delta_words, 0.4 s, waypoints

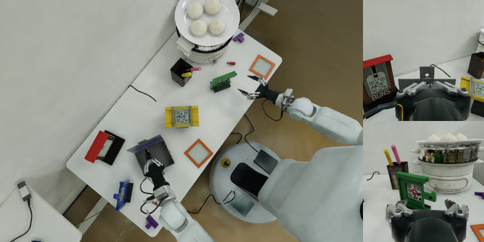R 313 1071 381, -77 33 55, 60 8 80, 91. L -156 967 36, -41 37 83, 90 0 45, 0. Camera 1176, 0 99 17, 100 0 0

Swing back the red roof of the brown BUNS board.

L right 3 up 4 near 7 tipaway 0
